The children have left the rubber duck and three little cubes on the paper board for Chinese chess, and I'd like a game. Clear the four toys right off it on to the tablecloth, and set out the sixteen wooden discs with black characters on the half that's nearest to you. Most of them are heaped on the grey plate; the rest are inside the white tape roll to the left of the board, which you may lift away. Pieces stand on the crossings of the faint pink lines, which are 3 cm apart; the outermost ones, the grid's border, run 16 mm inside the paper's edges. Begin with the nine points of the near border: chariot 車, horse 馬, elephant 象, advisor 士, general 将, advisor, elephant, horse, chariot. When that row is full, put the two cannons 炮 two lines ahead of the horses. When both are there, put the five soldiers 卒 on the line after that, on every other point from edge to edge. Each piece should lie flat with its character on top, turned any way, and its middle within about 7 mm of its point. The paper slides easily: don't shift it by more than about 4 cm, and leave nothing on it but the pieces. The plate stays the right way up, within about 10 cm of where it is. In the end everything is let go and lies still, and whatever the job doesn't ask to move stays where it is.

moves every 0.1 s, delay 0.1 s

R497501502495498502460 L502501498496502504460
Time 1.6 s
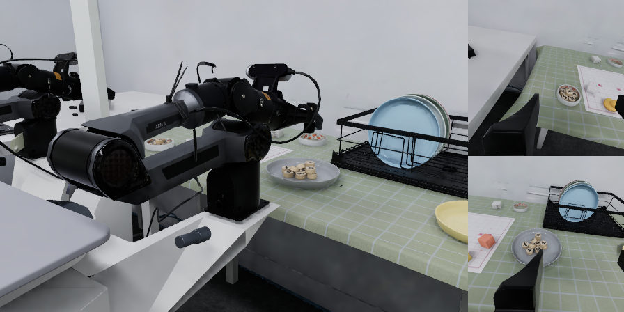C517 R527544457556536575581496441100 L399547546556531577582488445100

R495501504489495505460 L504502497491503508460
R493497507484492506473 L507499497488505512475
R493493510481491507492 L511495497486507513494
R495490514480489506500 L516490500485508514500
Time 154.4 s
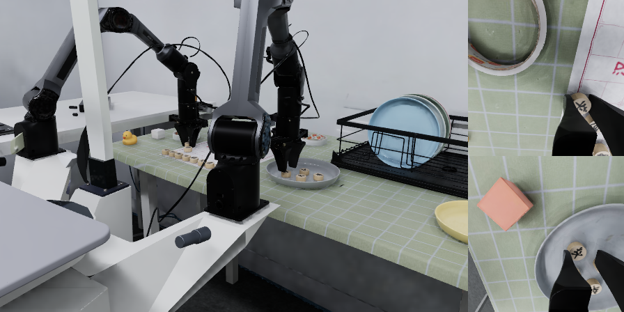C517 R527584499500600498572502569038 L458590568502600501581499441023

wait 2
R501506500
R501512500
R501512500
R500509500
R500504500
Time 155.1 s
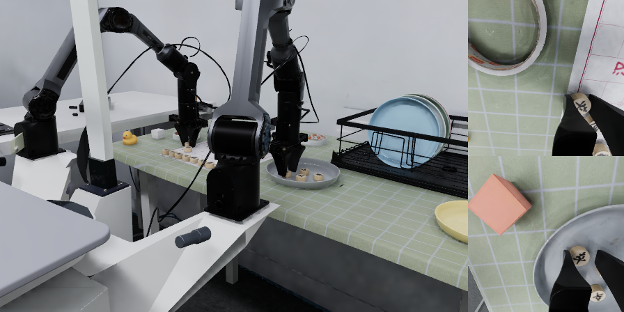C517 R527587500500600498572502570038 L458590568502600501581499441023

hold
R500501500500500500478 L501500501500500499515
R499501499500500500478 L500500501500500500515
R500500499500500500490 L500500500500500500509
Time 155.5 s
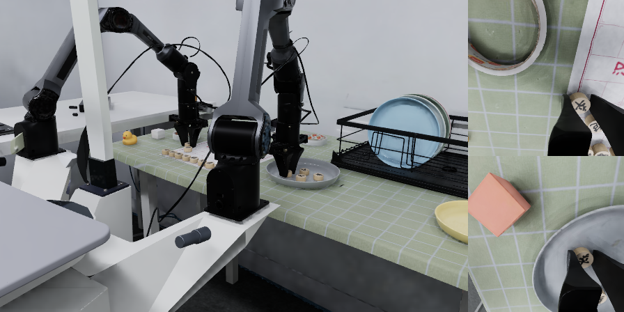C517 R527587500500600498572502570025 L458590568502600501581499441032

R500500500500500500493
R500500499500500500493
R500500500500500500493
R500486501 L502487500501500499500
R501471503501499500490 L504474501
R493466512 L494467502
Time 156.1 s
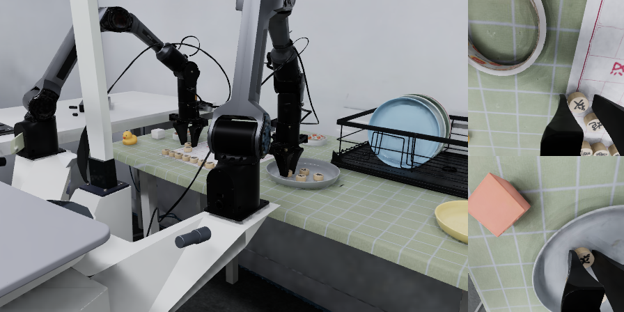C517 R527587500500600498572501570023 L459588568503600502581498441037

R485466520501500500504 L482467503499499501500
R477476527 L472471504499500502540
R473484530500503500490 L463475505498500503540
R481489522 L471485503498500502540
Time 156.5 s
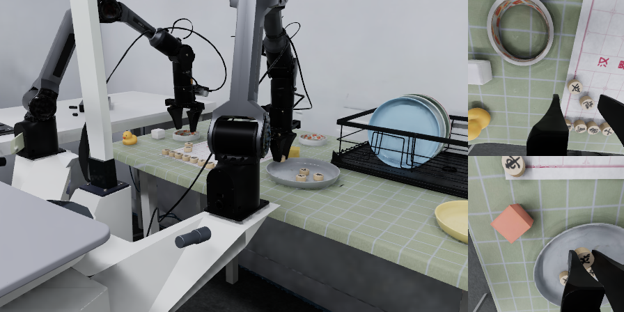C517 R522578506499600499571501571023 L455576570504600503581498442062

R481495522499503500504 L470489504499500501528
R479497525 L466490506500500501515
R481497525499503500490 L468492506500500501505
R480500525 L465494507
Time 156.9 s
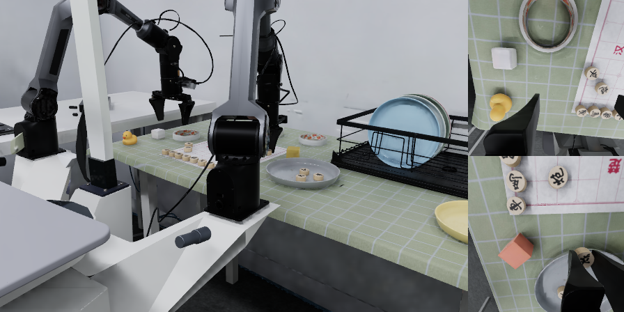C517 R514577514499600499572502570023 L444571571503600503581499442099

R480503525500502499504 L461496507
R484503522 L464498507
R486506522501502499490 L465500508
R488508521 L468502507
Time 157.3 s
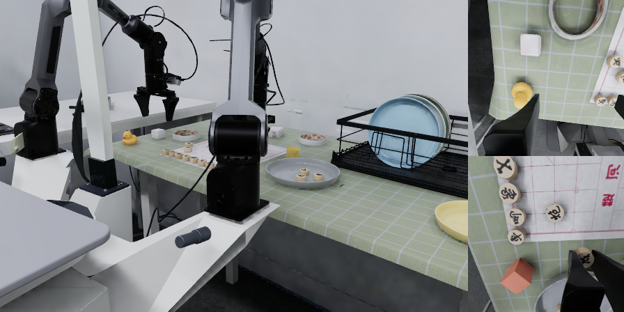C517 R507580522499600499573502569023 L432569574502600502581499442099

R490509519501502499504 L471503506
R495505513 L483503503
R500503506501502499490 L487505502
R503503501 L488507501
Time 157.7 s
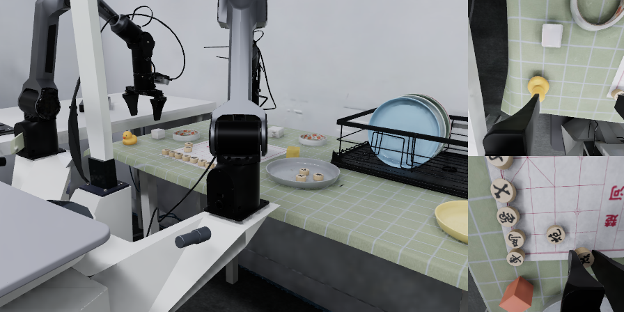C517 R503583526498600499573502568023 L423569576502600502581500441099

R503503500500501499504 L487507501
R503504499 L488507501499499500500
R503504498500501499490 L491506501
R504504498 L492506501
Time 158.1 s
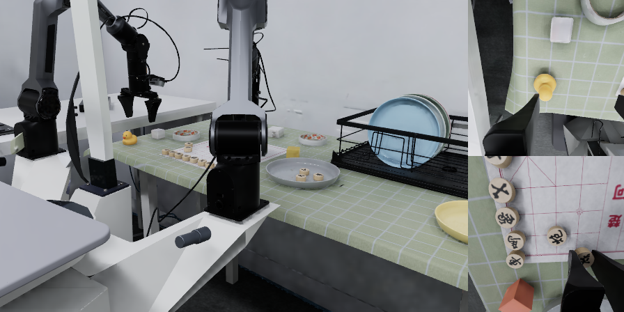C517 R503585525498600498573502568023 L419570576502600502581500441099

R504502499500500499504 L494505500
R504503499 L497504499
R504505499500501499490 L499503499
R504506499 L500502499
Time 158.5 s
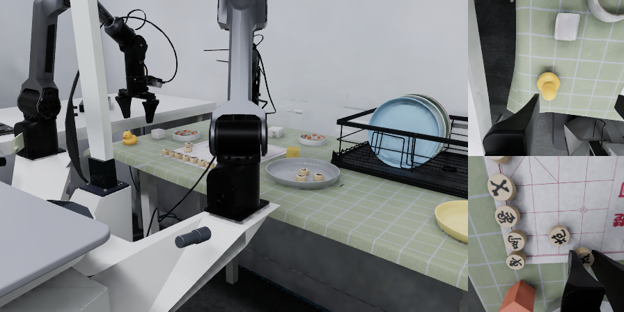C517 R503586524498600498573502568023 L418571577501600502581500441099

R504504500500501499504 L499502499
R504501501 L500502499
R504499501500501499490
R504499501
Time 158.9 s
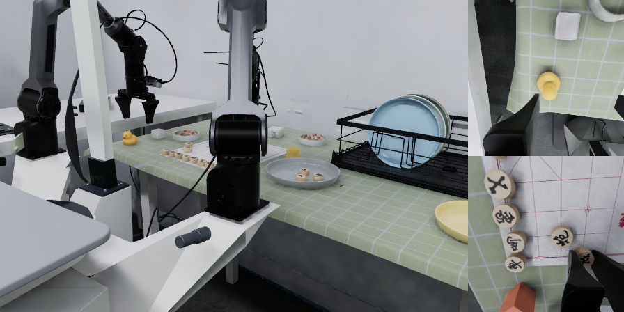C517 R503588524498600498573503568023 L418571576502600502581500441099

R504499501501501499504
R503499501
R503499501500500500490
R502499500
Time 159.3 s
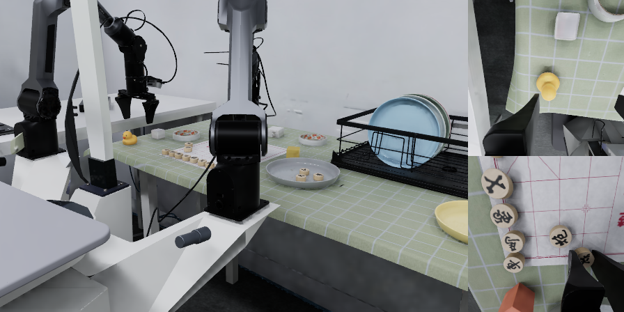C517 R503588524499600498574502568023 L418571576502600502581499442099

R502499500500500500504
hold
R500499501500500500490
hold
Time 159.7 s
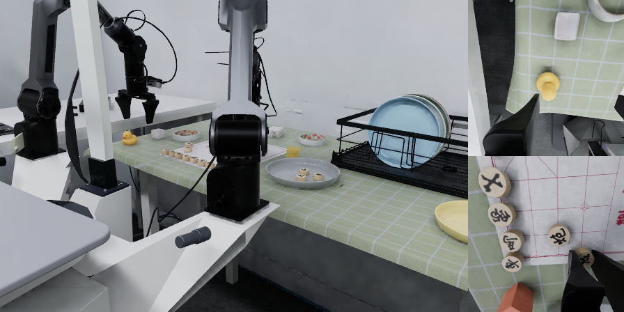C517 R504588524499600498574502567023 L418571576502600502581499442099

R500499501500500500516
R500499501500500500516
R500499501501500500510
hold
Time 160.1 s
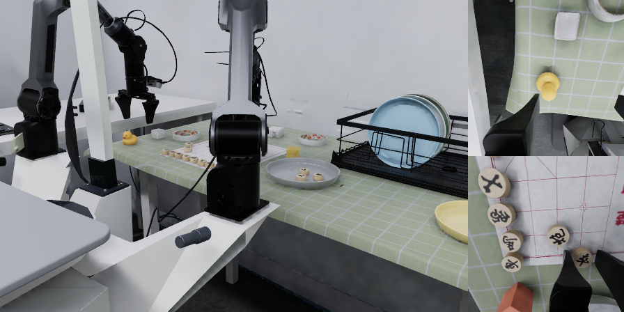C517 R504588524499600499574502567038 L418571576502600502581499442099

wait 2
R500487501
R501474502
R512471494500501500500
R523473485500503500500
R519483486
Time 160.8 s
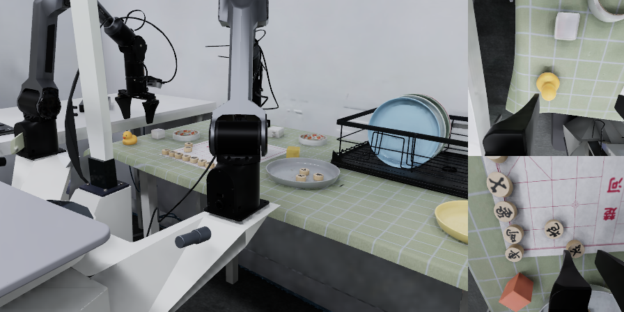C517 R506582524499600499575501566038 L418571576502600502581499442099

R523490483
R527493482500501500500
R526493484
R529494483
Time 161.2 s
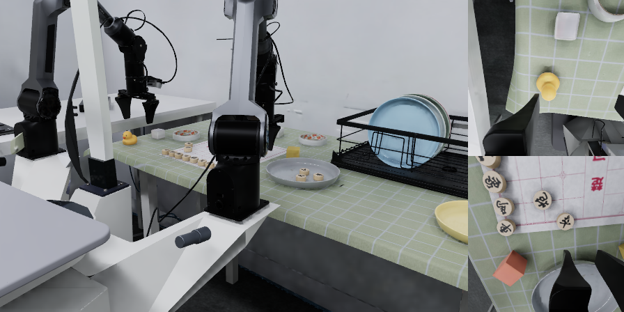C517 R515578519500600499577501564038 L418571576502600502581499442099

R530495481501501500500
R531497480
R532498481501502500500
R533499482
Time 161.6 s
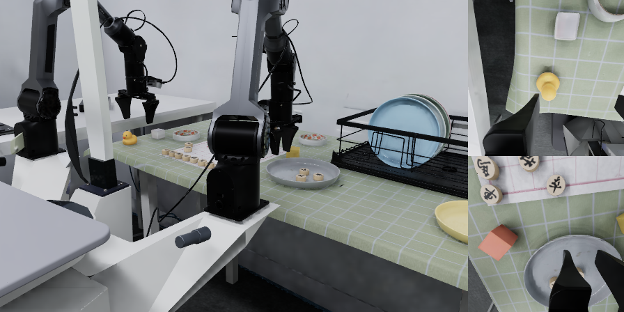C517 R526577513500600498578502563038 L418571576502600502581499442099

R528500485
R523503486501501500500
R518505488
R515506490501501501500
